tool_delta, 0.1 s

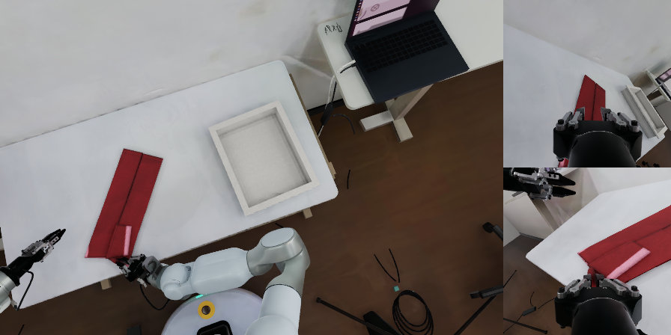R -471 1360 62, -82 52 23, 46 36 81, 11. L -612 1223 145, 47 48 74, 77 -63 -7, 35. Camera 1382, -1 96 28, 100 1 0

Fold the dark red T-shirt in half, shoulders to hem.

R498501502500500500498 L500500500500500500501
